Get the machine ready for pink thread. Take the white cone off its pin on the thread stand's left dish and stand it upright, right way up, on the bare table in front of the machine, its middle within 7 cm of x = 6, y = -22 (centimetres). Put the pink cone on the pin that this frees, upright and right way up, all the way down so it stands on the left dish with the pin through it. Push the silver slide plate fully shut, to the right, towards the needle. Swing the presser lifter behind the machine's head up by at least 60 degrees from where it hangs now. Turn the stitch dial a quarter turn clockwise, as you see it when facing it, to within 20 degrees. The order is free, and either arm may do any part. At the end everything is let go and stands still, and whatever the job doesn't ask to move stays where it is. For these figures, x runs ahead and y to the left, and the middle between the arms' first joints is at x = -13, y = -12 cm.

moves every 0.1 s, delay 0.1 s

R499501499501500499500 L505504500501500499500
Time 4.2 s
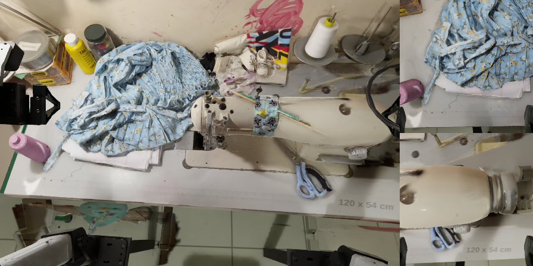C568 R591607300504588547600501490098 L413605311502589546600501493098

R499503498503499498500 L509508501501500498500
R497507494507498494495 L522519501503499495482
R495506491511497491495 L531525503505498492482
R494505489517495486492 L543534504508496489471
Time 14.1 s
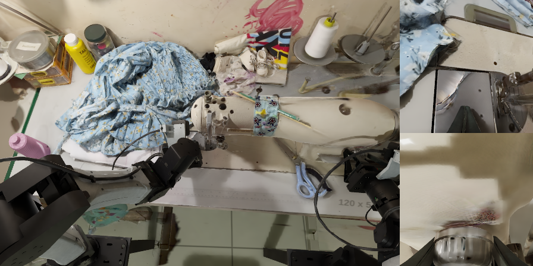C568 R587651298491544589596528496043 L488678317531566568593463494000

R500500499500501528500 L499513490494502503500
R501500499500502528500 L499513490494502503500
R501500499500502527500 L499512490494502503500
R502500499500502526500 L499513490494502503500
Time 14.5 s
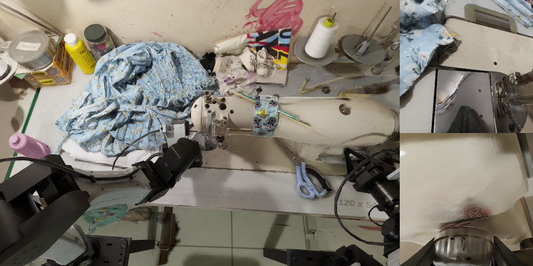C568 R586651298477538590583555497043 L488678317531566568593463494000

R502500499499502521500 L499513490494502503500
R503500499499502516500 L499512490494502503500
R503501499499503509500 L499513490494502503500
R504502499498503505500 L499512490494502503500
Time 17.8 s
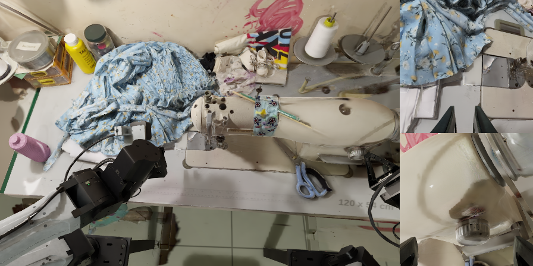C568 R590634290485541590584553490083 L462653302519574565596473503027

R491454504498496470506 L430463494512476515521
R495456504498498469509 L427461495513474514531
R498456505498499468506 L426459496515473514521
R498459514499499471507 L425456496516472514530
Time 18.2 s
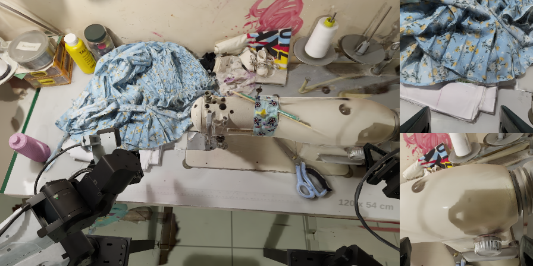C568 R586621291495547588597525493094 L441649298491571570597491522067

R499463523500500474500 L426455495517472514520
R499475541501501482500 L428460497517474512522
R501480556503502487500 L431467498517476511512
R500480569507502492500 L435480501516481509506
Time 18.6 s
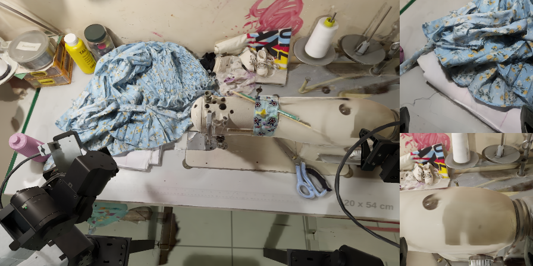C568 R584616300501552585600504496098 L419642296462561569588500548097

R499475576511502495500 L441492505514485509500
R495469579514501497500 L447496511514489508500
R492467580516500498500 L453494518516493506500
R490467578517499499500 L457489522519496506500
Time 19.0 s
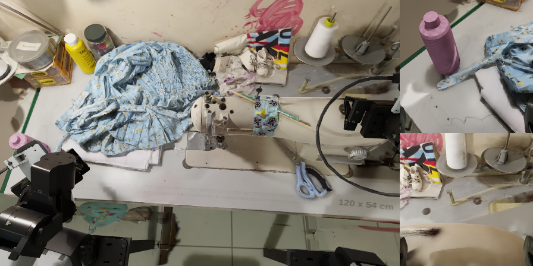C568 R584619325506554584600500494098 L395651292440556557572507569097

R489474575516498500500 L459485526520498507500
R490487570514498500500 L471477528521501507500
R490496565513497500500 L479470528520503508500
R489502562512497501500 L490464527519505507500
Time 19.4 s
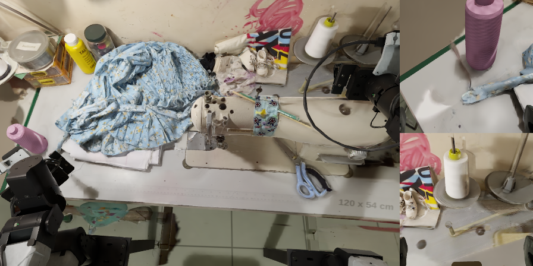C568 R583623343507552585600499492098 L385656293436554555568506573097

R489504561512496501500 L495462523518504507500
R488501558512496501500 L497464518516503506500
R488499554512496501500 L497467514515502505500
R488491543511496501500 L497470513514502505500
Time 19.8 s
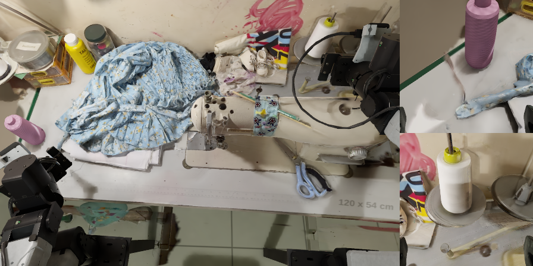C568 R584634357508551585600499492098 L385654296437550559570504571097

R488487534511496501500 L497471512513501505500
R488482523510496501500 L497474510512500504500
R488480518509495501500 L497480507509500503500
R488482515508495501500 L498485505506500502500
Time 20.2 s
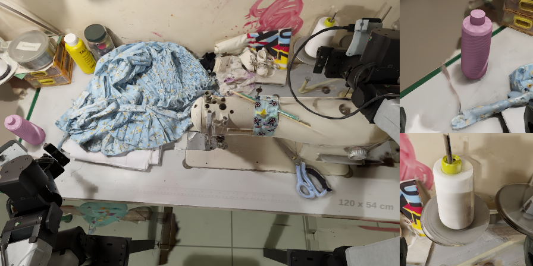C568 R584635362508549587600499491098 L384650298436543564571500571097

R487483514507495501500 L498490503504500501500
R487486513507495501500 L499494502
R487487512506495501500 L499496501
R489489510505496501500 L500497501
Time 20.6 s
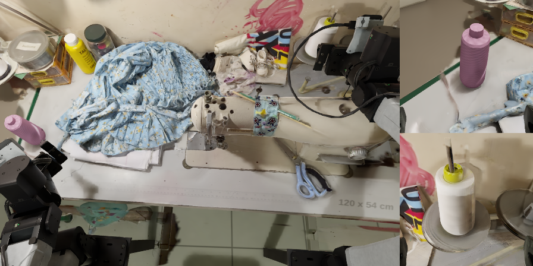C568 R583633364507546589600499492098 L384648298436541565571499571097

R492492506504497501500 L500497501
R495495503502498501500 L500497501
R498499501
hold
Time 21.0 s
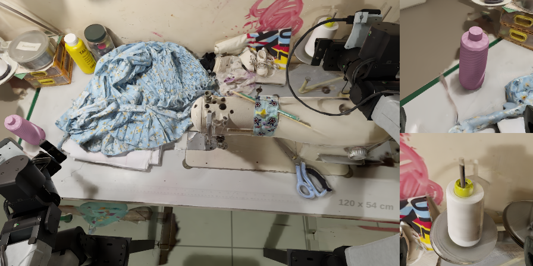C568 R581630366505543590600500495098 L384647299436540565571498570097

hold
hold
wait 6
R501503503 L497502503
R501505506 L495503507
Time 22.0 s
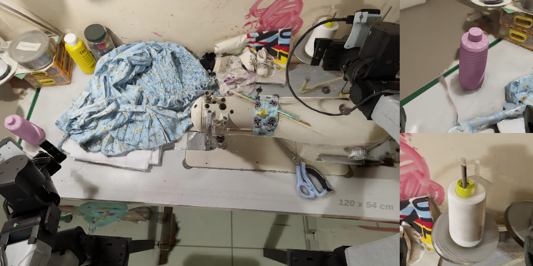C568 R581630366504543590600500495098 L384647299436541565571499571097

R501511515 L487504519
R502515521 L482502530
R503517528 L476499538504501502500
R503516529 L475494543507502504500
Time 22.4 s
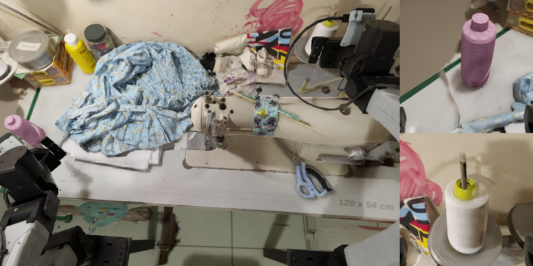C568 R581636372504545589600500495098 L379655304436549560569502572097

R504511528 L476493542510502505500
R504508526 L477495539511503505500
R504504522503500499500 L479503532510502505500
R504502519 L479509528509502505500
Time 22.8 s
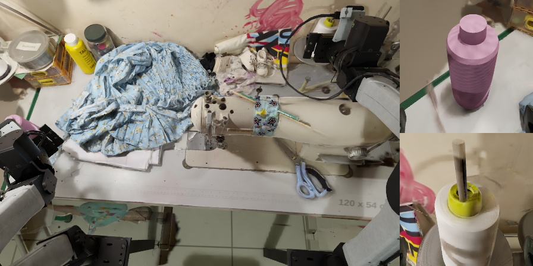C568 R581641381504545589600500495098 L371661314437549560569502572097

R503501514 L481510525509502505500
R503500511 L481507524509502505500
R503500506 L484500523509502505500
R503500503 L486496521509502505500
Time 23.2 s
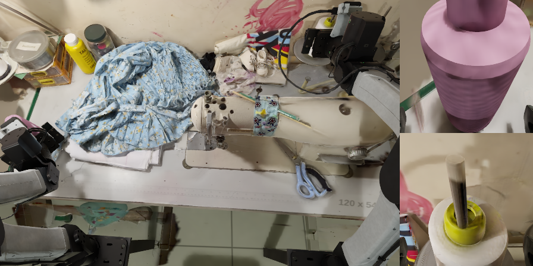C568 R582642385504544590600500495098 L365670321437548561570501572097

R503500501501500499493 L489493517508502505500
R503500501501500499493 L491493514506502504500
R503500501501500499486 L494492510505501503500
R503500501501500500486 L496491507505501503500
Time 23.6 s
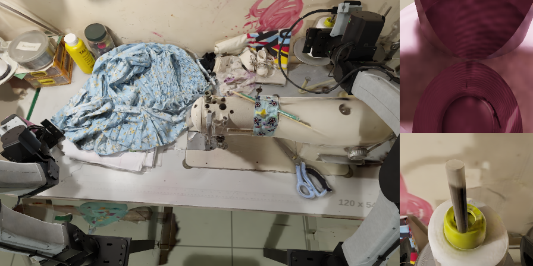C568 R582641385504543590600500495086 L363671324437546562570500571097

R502501500500500500486 L498491505504501503493
R501502500500500500486 L498492504504501503493
R500502500499500500486 L498493504504501502486
R500502500499500500486 L499493503504501502486
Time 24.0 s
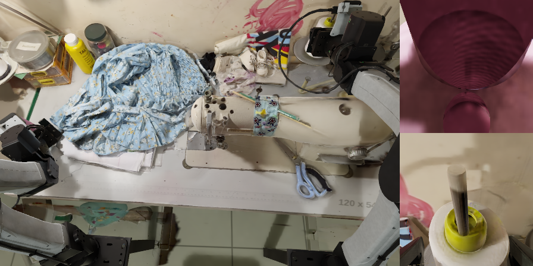C568 R582641385504543590600500495064 L363670324436544564571500571086

R500501500499500500486 L499495502503500501486
R500500499500500500486 L500499500501500501486
R500500499500500500486 L501501499500500500486
R500500499500500500493 L501502499499500500486
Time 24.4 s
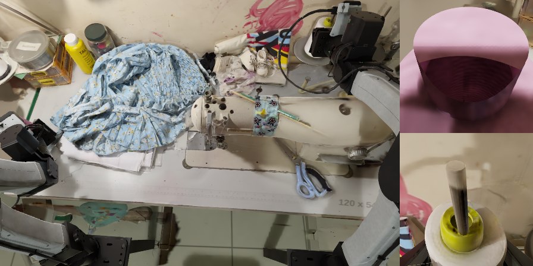C568 R582642385504543590600500495054 L362668325436540565571498571064

R500500499500500500493 L501504498498500499486
R500500499500500500493 L502504498498500499486
L501504498498500499486
L501504498498500499493
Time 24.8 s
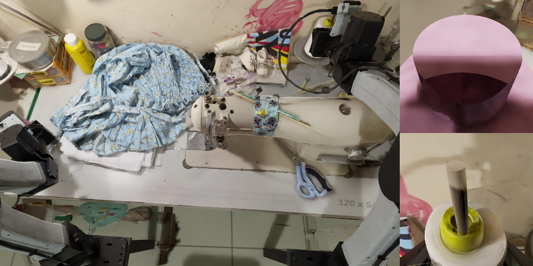C568 R582642385504543590600500495054 L362668326436540565571498571053

L501504498498500499493
L501504498498500499493
L501504498
L501504498
L501504498
L501504498
L501504498
L501504498
L501504498
L501504498
L501504498
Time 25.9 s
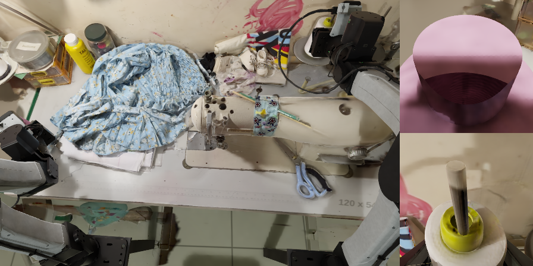C568 R582642385504543590600500495054 L362668326436540565571498571053

L501504498
L501504498
L501504498
L501503498
L501503498
L501503498
L501503498
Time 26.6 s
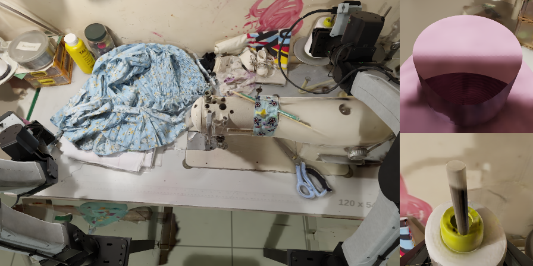C568 R582642385504542590600500495054 L362668325436540565571498571053

L501503498
L501503498
L501503498
L501503499
L501502499
L501502499
L501502499
L501502499
L501502499
L501502499
hold
R500497500 L500499499
R500493500 L500496499
R500478500 L501486500500502500490
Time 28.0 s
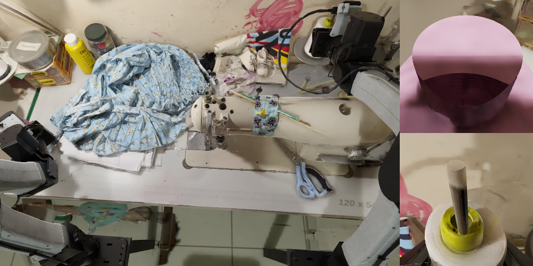C568 R582642385504543590600500495054 L362668325436541565571499571053

R500463500 L501477501500503500490
R500442501 L503462504501508501490
R500423501 L502445509503512502490
R500407500505500499490 L503428515507517503490
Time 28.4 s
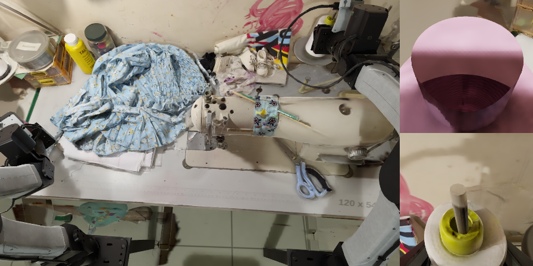C568 R582633385504548588600500495054 L366665321443551564576502565053

R500400499506500499490 L504413523511520505490
R500406498506500499490 L514409524513524506490
R499417496504500499490 L525412521513527505490
R498436491 L540419514512529505490
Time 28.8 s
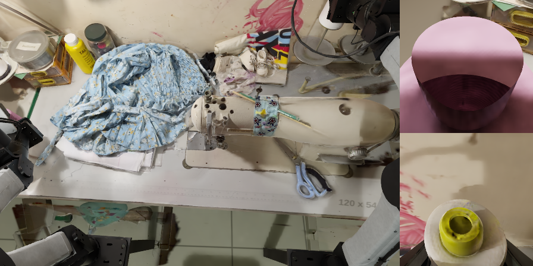C568 R581607385504543590600501496054 L370651322456551574586499552053

R498452489 L550421510512530505490
R496479476498499500490 L556421507513531505490
R492492464497499500490 L559420506513532505490
R486495448499496500490 L561418506514532505490
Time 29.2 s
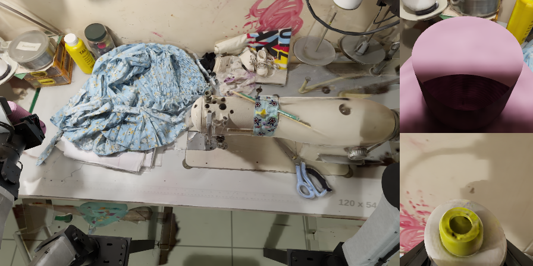C568 R581599378503548588600501496054 L386639320480553582596495527053

R480479439505494499490 L562418505514532505490
R474467436511492499490 L563421503515532505490
R471463439514491499490 L562424501515531505490
R469467444514489500490 L560430500515530504490
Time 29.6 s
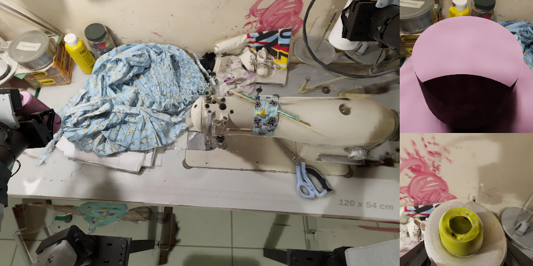C568 R574600350498552585600501502054 L407625318510553584599492493053

R468475447513488500490 L557433500516530504490
R463480450511485501490 L555436501517529503490
R458483451510483501490 L554438501517529503490
R454483452510481501490 L554438502518529502490
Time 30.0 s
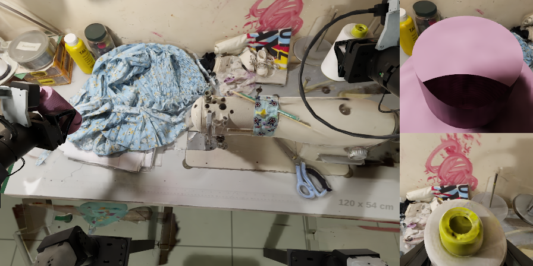C568 R565600333487549586599501514054 L422620316532553579594490469053

R453486450508480501490 L553439502518529501490
R453489449506480501490 L553440502519528501490
R453491449506480501490 L554440501519529500490
R453494448505481501490 L554439501519528499490
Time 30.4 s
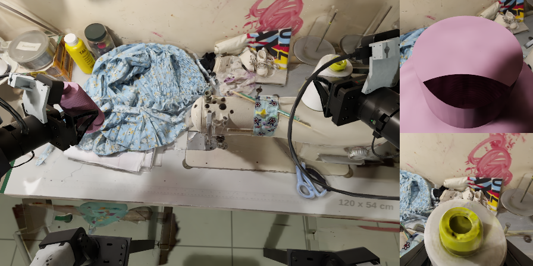C568 R550599314469546583594501534054 L439615314553553566582488444053

R455496447504481501490 L553439501519528498490
R458502452504483501490 L555442498519528497490
R461508458503485501490 L557444496519528496490
R465525472503489501490 L560448492518528495490
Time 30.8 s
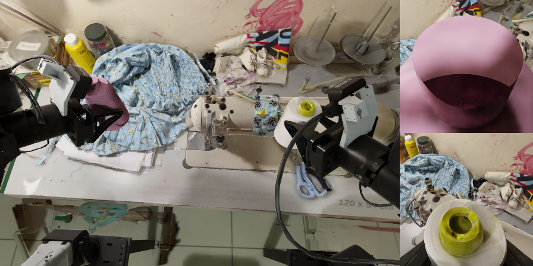C568 R535603294449545573582500557054 L455610312570552549563488423053

R467536483503491502490 L562450491518528493490
R469543493504493504490 L564452489518528492490
R467538497506493506490 L565453488517527491490
R466530500509493509490 L566452488518527490490
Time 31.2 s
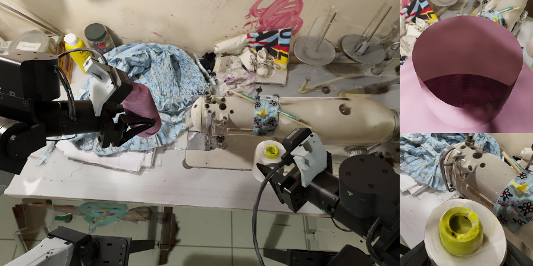C568 R526627285443554562573500568054 L474609305581553526539485409053

R466526502510494511490 L566450489518527488490
R472525506511497512490 L561450491518524487490
R476525510511499512490 L557449493518522486490
R480524513510501512490 L544450497518517485490
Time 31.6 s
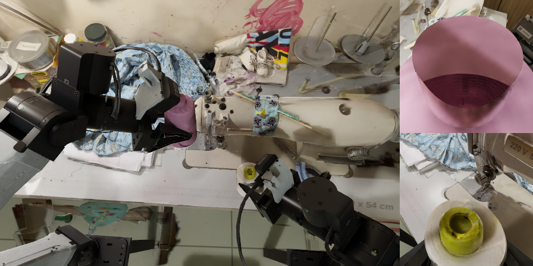C568 R520651281439555557568499574054 L494609299585553502513484402053

R482522514510502512490 L534450500517513484490
R483512515511502513490 L522451503516509484490
R483502515512502514490 L515451506516506485490
R483491516512502515490 L513451507516505485490
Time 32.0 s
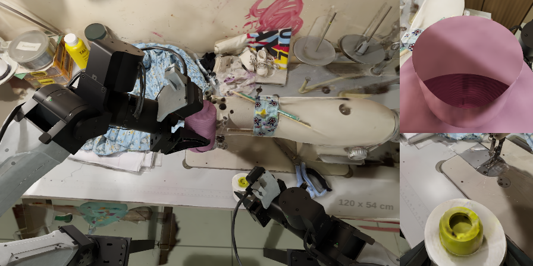C568 R519664282438553558568499573054 L498609297585552498507484402053

R487496512509501511490 L512452506516505485490
R491500508506501508490 L512453506515505485490
R494503505504501505490 L512454506515504486490
R497504503502501503490 L511458506514503487490
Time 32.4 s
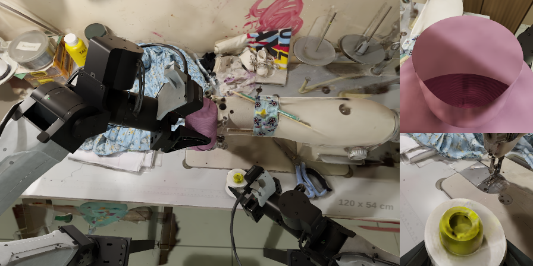C568 R516664284434543562568500573054 L499604298587549498504487401053

R498506502 L508469506512502490490
R499506501 L505480505509501493490
R500506501 L503486504507500495490
R500506500 L502489503505500496490
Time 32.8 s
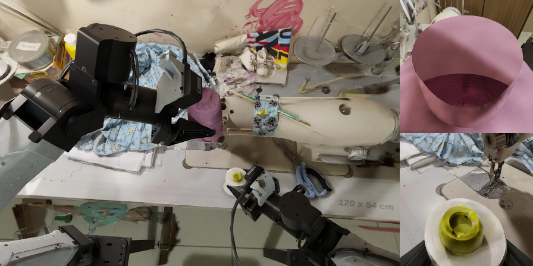C568 R516664285433541562568500573054 L501599299590543499502494400053

R500506500 L501492502504500497490
R500506500 L500495500
R501506500 L499497499
R501506499
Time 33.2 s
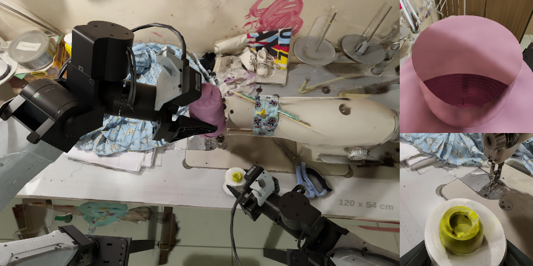C568 R516664285433540563569500573054 L501596299592540500501498400053

R501506499 L499502500
R502506499498501498490 L500503500
R502506499498500498490 L500504500
R502506499498500498490 L500504500
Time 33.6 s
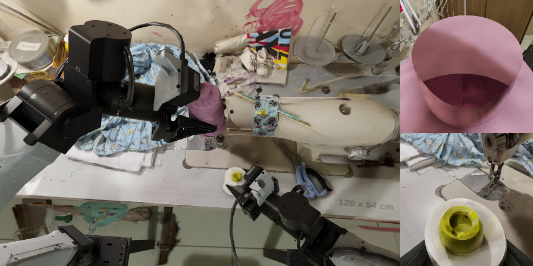C568 R515664285433540563569500573054 L501596299592540501501498400053

R502506499498500498490 L500504500
R502506499 L500503500
R502506499 L500504500
R502505499 L500504500
R501504499 L500503500
R501504499 L500503500
R501504499 L500503501
R501503499 L500503501
R501504499 L500503501
R501504498 L500503500
R501504498 L500503500
R501503498 L500503501
R501503499 L500502501
R501503499
R501503498 L500502500
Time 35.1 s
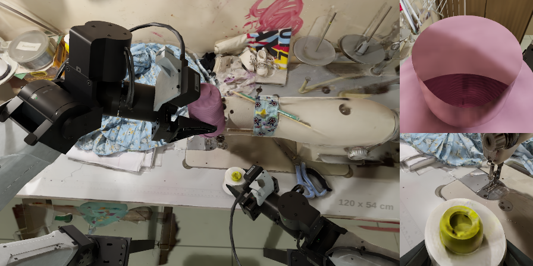C568 R515664285434540563569500572054 L501596299592540500501498400053

R501503498
R501503498
R501503499
R501503499
R501503499
R501503498
R501503498
R501503499
R501503499499500499539
R501503499500500499539
R498494502502500502524
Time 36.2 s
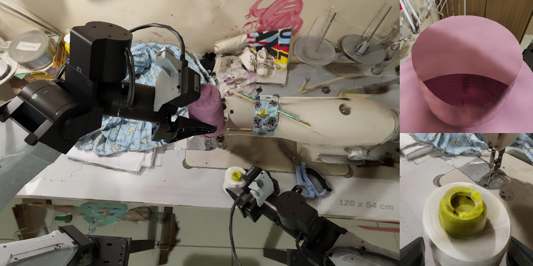C568 R519673282439553559569500572091 L501597299591540500501498400053

R488470511509500510500
R484463513511500512500
R484463514511500512500
R486462512511500512500
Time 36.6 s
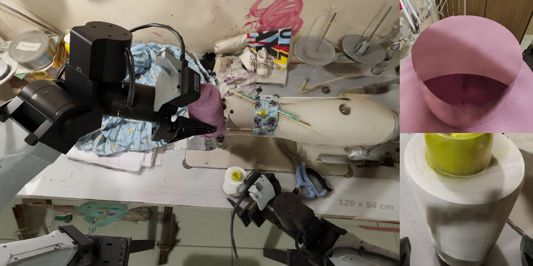C568 R519673282439553558569500572092 L501597299591540500502498400053

R489464510510500510500
R495463504507500508500
R499461501505500505500
R504454497503498503500
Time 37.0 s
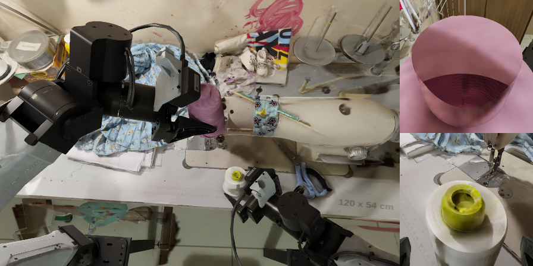C568 R517662284435543562569500572092 L501597299591540500502498400053

R508453495501496500500
R513450493498490497500
R515450492496485495500
R514446491495478494500
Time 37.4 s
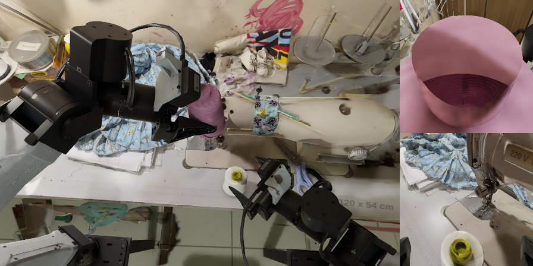C568 R521640285431536563567499574092 L501597299591540500502498400053

R509444487495472495500
R501440488495470496500
R494442489495468497500
R488441494495470498500
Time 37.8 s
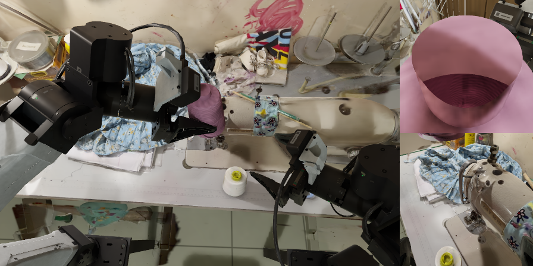C568 R526616288422540549552498585092 L501597299591540500502498400053

R487440499496473500500
R488438503497476501500
R489438505498478501500
R490442503498480501506
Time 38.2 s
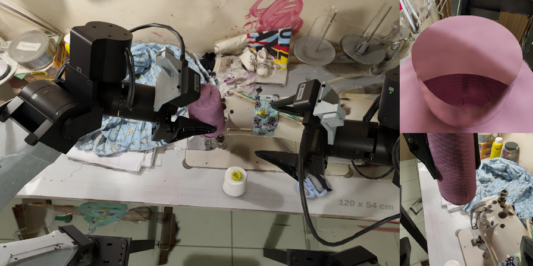C568 R522593294414542530532499595092 L501597299591540500502498400053

R491450503497482501506
R494470499495486501500
R496483497494489501500
R498497493494493500500
